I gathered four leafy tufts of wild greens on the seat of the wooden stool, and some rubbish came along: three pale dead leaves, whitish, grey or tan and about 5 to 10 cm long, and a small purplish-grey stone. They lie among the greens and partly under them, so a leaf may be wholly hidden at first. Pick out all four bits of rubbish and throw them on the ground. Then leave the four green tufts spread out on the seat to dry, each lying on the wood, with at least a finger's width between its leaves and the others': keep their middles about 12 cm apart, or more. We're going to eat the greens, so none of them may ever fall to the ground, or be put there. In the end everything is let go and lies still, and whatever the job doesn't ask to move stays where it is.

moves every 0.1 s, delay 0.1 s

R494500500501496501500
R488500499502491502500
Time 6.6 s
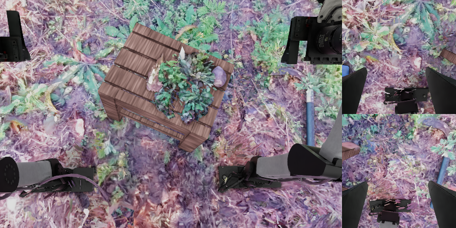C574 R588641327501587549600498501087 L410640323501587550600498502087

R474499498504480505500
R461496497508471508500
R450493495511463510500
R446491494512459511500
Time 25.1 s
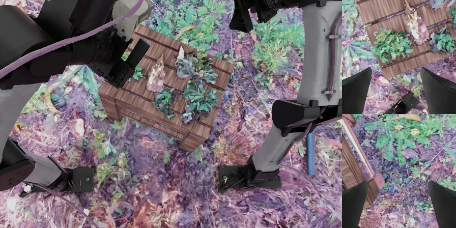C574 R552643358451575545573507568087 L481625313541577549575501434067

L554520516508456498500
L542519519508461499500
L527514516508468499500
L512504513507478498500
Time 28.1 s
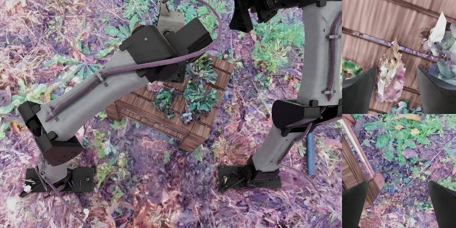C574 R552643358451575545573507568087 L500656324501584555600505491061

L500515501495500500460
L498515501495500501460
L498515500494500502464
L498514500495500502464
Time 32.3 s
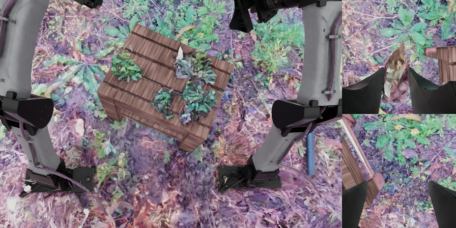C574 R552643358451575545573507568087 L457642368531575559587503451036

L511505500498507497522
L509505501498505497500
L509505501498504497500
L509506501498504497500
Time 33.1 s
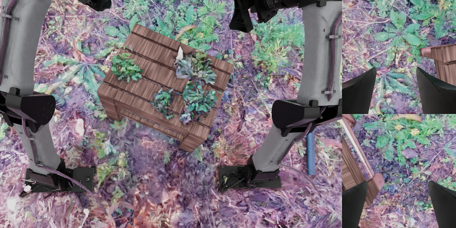C574 R552643358451575545573507568087 L460643369538574555582500443059

hold
hold
L508499491500504500477
L516498482500509500477
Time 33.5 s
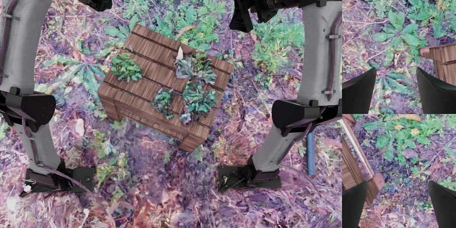C574 R552643358451575545573507568087 L461643368539574555582500443055

L533496462500519498486
L550487444502528496500
L561477430504535494500
L563473427505537493500
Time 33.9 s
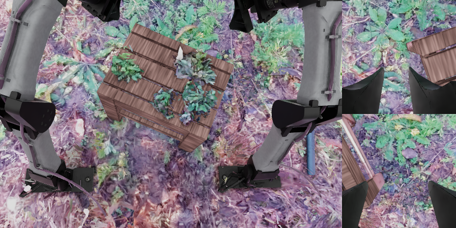C574 R552643358451575545573507568087 L471646359548576544570496429036

L562478427503538493500
L560485427501538495500
L555490431500535496500
L551487437502532495500
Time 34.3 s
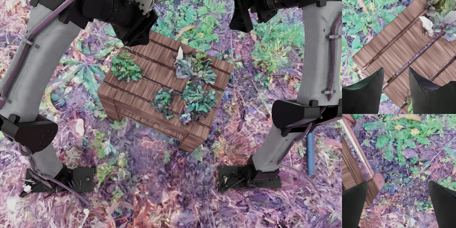C574 R552643358451575545573507568087 L493641337566572522537494407036

L535486456502523494500
L522489472502516495500
L509494486501508498500
L505496491500505499500
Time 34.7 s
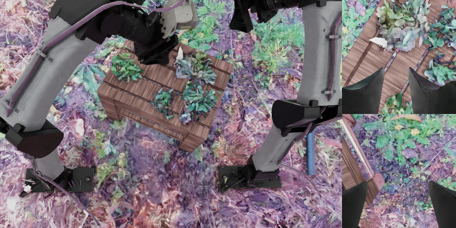C574 R552643358451575545573507568087 L505638324572569506514495401036

L504497494500503499500
L504499495
L503500495
L503500495
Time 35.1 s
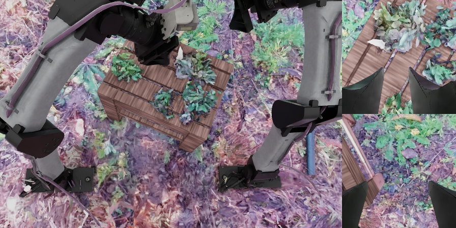C574 R552643358451575545573507568087 L505637324573568505512495401036

L503500496
L501500498
L500500499
hold
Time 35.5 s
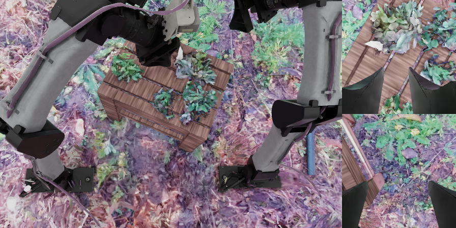C574 R552643358451575545573507568087 L506637323573568504510495401036

hold
L502511499499500507500
L503521499499500513500
L508535503500500513500
L508544508502498511500
L505542508503497508500
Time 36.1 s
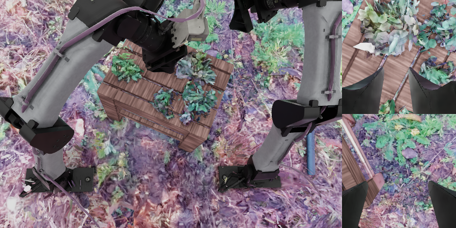C574 R552643358451575545573507568087 L509644321567574500508492401036

L501536504502497506500
L504516502503497503500
L508501501503497501500
L513497500502497501500
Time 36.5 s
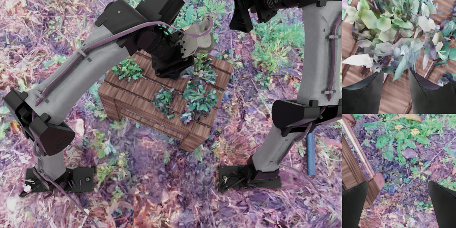C574 R552643358451575545573507568087 L512657322563578499508493401036

L519497503502497500500
L521500505501496501500
L520504505501496502500
L519504504501495502500
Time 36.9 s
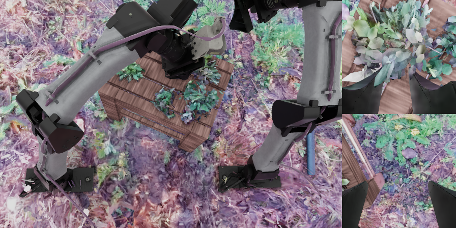C574 R552643358451575545573507568087 L519655322564577500506494400036

L517502504500495502500
L510502504500495502500
L505502505500496502500
L496494505501496500500
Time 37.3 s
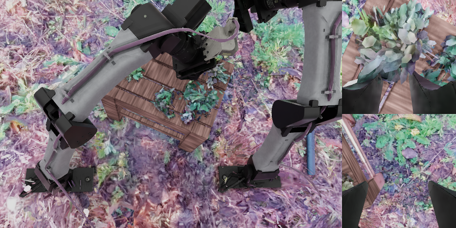C574 R552643358451575545573507568087 L525656322563577500507494400036

L491486505501496499500
L488482504501496498500
L487476504502496497500
L489478504502497497500
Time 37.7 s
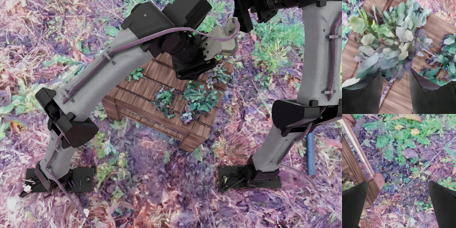C574 R552643358451575545573507568087 L524655321563578499507493400036

L491479504502497496500
L493483505502497496500
L493486504502497497500
L493486504502497497500
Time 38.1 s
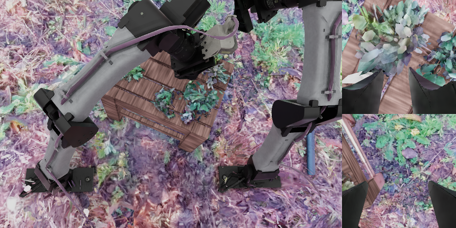C574 R552643358451575545573507568087 L524654321563578499507493401036

L493486504502497497500
L494488503502497498500
L496492501
L498499501
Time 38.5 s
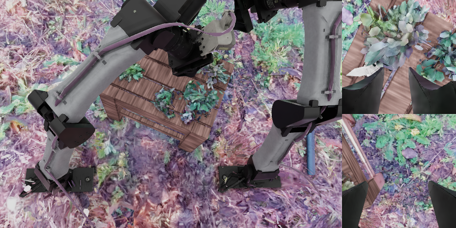C574 R552643358451575545573507568087 L522650322565576502509495401036

L499503502
L499503502
L499503502
L500502501
L500502501
L500502501
L500502501
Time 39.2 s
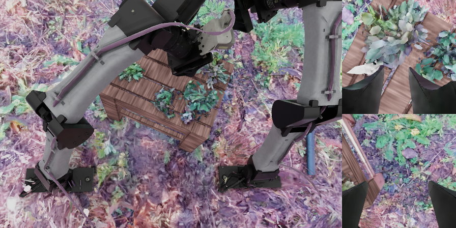C574 R552643358451575545573507568087 L522649322565576502510495401036

L500502501
hold
L498493501501495498500
L496483501502489496500
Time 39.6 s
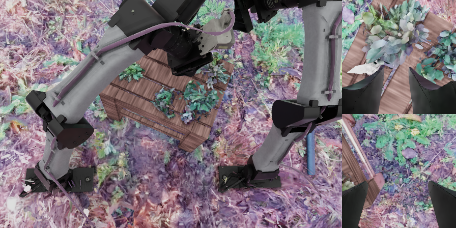C574 R552643358451575545573507568087 L522650323565576503510495401036

L490464499503478493500
L486445498505470490500
L480436498506464488500
L479438496506461488500
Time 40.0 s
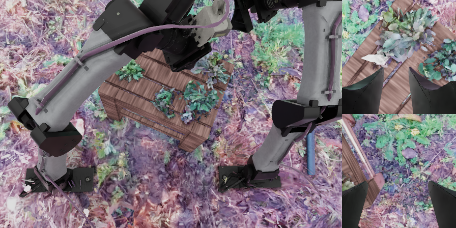C574 R552643358451575545573507568087 L519639325568570521531499405036

R488498489500496500473 L467460495502465494500
R476497479500491499473 L457478498499468498500
R455492459500483499485 L436495498495470503500
R439484443502477498500 L422504495493472506500
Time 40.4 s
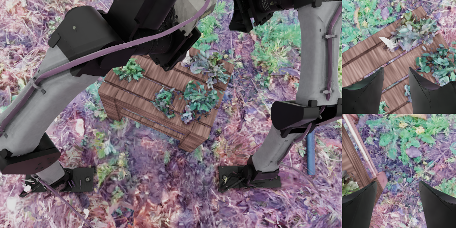C574 R548645355449576540570509571060 L509626321561565545560498420036

R433479434503475499500 L413506494493472507500
R436480435503475499500 L411505494494473506500
R455487452502482498500 L412506493494474506500
R472493468501489498500 L413508493493476507500
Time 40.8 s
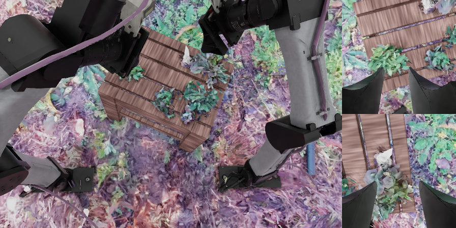C574 R526640335440576525547508588060 L480628318541574554581497441036

R489495485502496498500 L415509493493477508500
R499494493 L417511492492478508500
R502494496 L426510492493481508500
R502494496 L435509492494485507500
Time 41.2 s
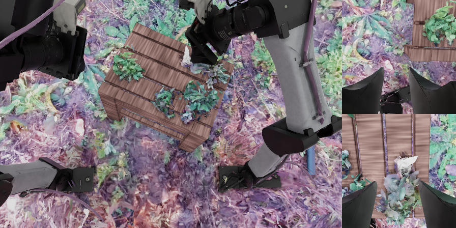C574 R520641329440577520540508591060 L450630314519581556595499468036

R502493496 L458506494496492505500
R502494496 L477505496497498504500
R502493496 L492504497497502502500
R501494497 L498505497497503502500
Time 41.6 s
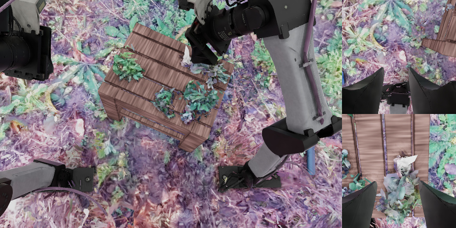C574 R521640329441578520540507591060 L435631313507583555598503482036

R501496498 L500504497497503501500
L501504497498503501500
L501504498498503501500
L501504498498503500500
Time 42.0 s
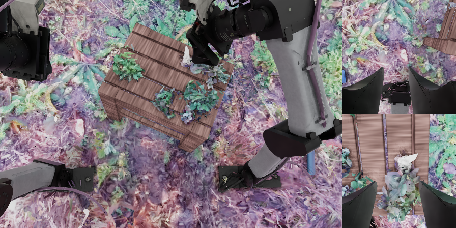C574 R521639329440577522541506591060 L434631312507583555598504482036

L502502498
L501502499
hold
hold
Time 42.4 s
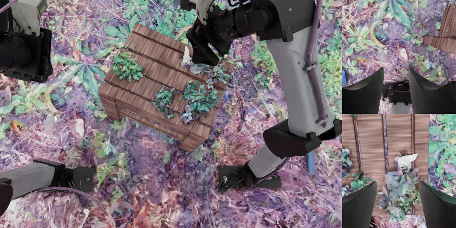C574 R521639329440577522541506591060 L435632312508584553598504479036

hold
hold
R497512503498499496493
R495524506496498492493
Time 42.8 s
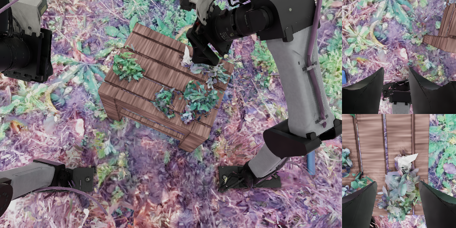C574 R521639329441577522541506591059 L435632312509584553598503479036

R492541509493497488500
R490557514491497484500
R492557513491498485500
R494548511494498488500
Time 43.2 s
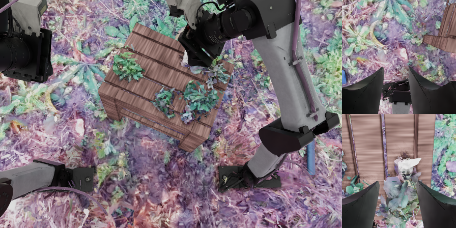C574 R519647329447583517539506592053 L435632312509584553598503479036

R497535508496499492500
R497529506498499495500
R497527504497499496500
R498524502497499497500
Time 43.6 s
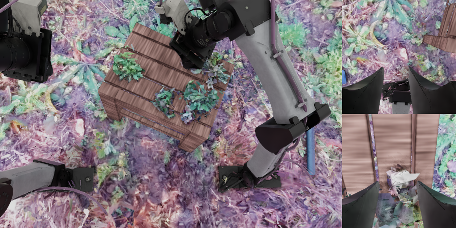C574 R517656332453587515539506592053 L435632312509584553598503479036

R499517501498499498500
R500513500
R500511499499499498460
R500511499498499498460
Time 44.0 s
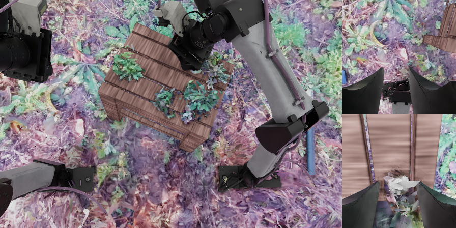C574 R517659332453587515539506592044 L435632312509584553598503479036

R500511499498499498465
R500513498497499498475
R500512498497499498475
R499511497497498498475
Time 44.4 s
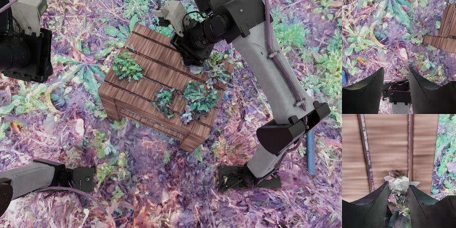C574 R517658333454587516540504592026 L435632312509584553598503479036

R497502498496498499490
R495493499496498499490
R483489506499499502490
R472486515503499505490
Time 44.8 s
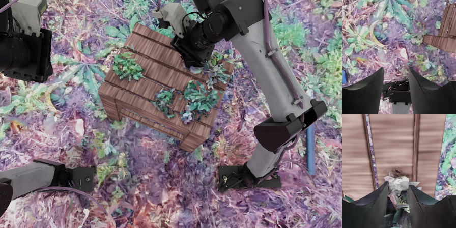C574 R517658331456589512539507592026 L435632312509584553598503479036

R471478516505501509490
R474472514506502511490
R484477509504502509490
R490485504502502507490
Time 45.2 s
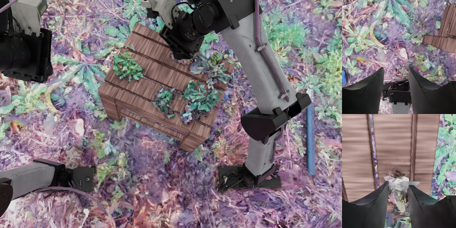C574 R509654335451586515538505592026 L435632312509584553598503479036

R494493503501501504490
R495495503501501503490
R496495504501501503490
R496495504501501503490
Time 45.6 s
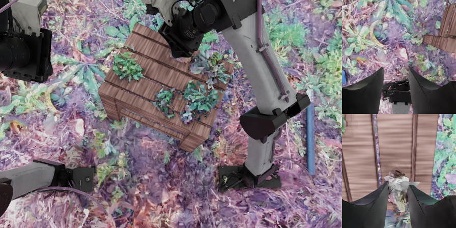C574 R508652335449584516538506592026 L435632312509584553598503479036

R496495504
R498496503
R499497502
R500499502
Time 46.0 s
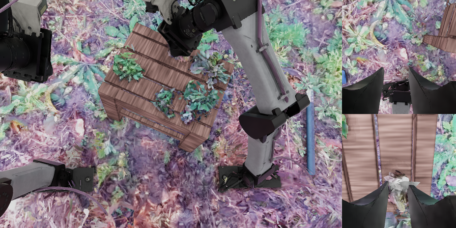C574 R507651335447583516539507592026 L435632312509584553598503479036

hold
hold
hold
R508498512502504502490
R514495523504508504490
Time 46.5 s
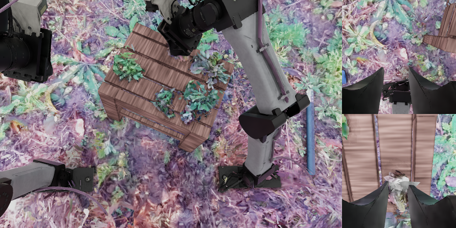C574 R507651336446582517539506592026 L435632312509584553598503479036

R528491541505515508490
R541489554506522511490
R546487559506524513490
R545487553505524513490
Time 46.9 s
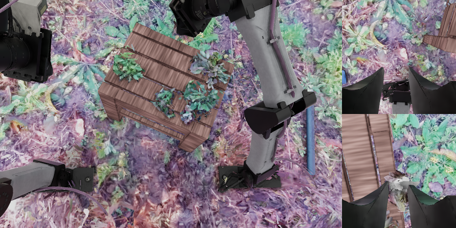C574 R513648354442574534553502585026 L435632312509584553598503479036

R532487535504517511490
R522493519500512508490
R511497504498506505525
R506497499499503503525
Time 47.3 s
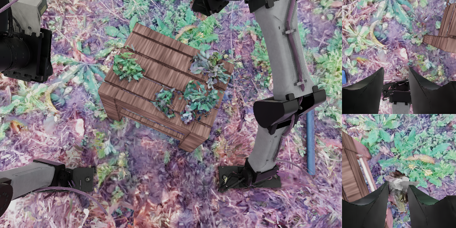C574 R522644368442564549567504574027 L435632312509584553598503479036

R505499497499502501521
R506500496
R506498496
R506498496
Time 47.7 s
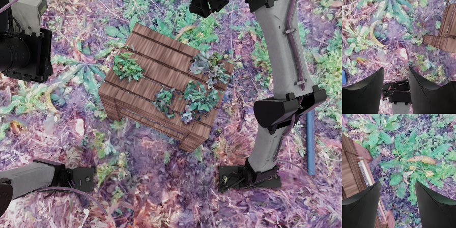C574 R522645369441564549568506573050 L435632312509584553598503479036

R506495497
R505493497
R503493497
R502496497
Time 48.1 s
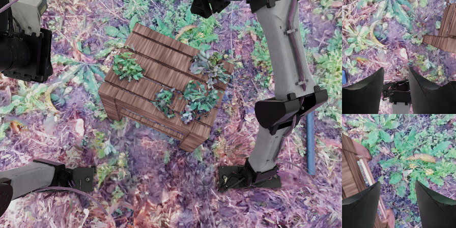C574 R523645368442564550569507572050 L435632312509584553598503479036

hold
R501502501
R500502502
R500502502
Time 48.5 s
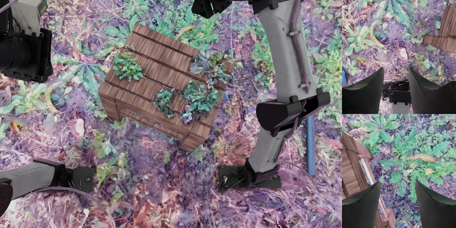C574 R523643367441564550569506572050 L435632312509584553598503479036

R500502502
R500502502
R500502502
R500502502
R500502502
R500502502
R500497487499501500537
R500493473499502500537
R500484445500504500521
R499469424502505500500
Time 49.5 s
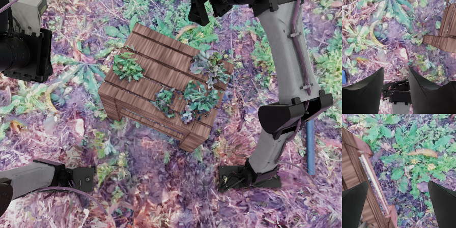C574 R525646364444566549571508570086 L435632312509584553598503479036

R496463409502505499500
R497468406500506498500
R500484409494508495500
R501496413490509493500
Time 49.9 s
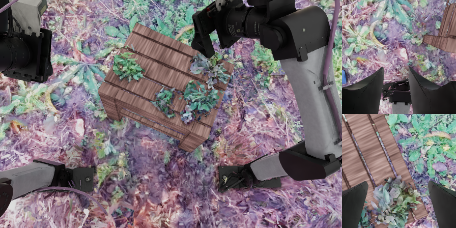C574 R525634334446566551572506569087 L435632312509584553598503479036

R501502419489510491500
R503503423488511490500
R504501444492510493500
R503495466497510497500
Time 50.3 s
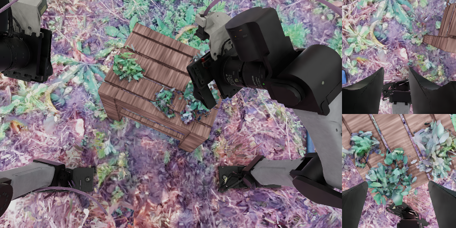C574 R526635303457580541575507566087 L435632312509584553598503479036

R503494485501509499500
R502494493502506501500
R502495498502504501500
R502496497
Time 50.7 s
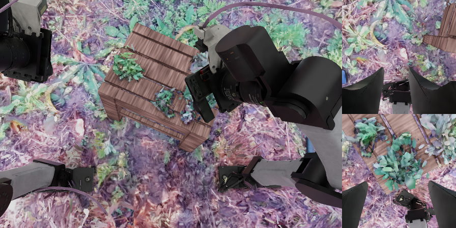C574 R526634298462582542580506560087 L435632312509584553598503479036

R501496497
R501496497
R501496497
R501497498
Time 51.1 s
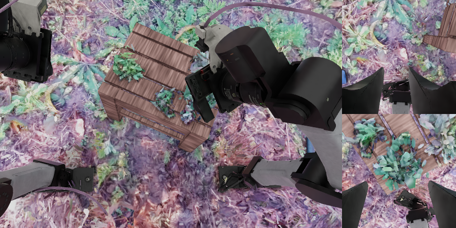C574 R526634298463582543581506559087 L435632312509584553598503479036

R501498498
hold
hold
hold
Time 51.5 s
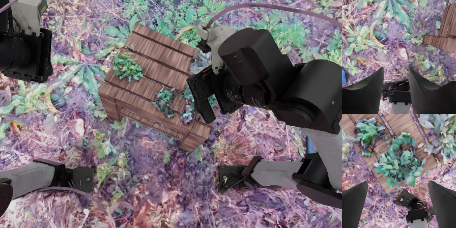C574 R527633297462581544581506559087 L435632312509584553598503479036

hold
R498518504495499496500
R495535508490499493500
R493551510489498492500
R491557512490498493500
R494549508492498495500
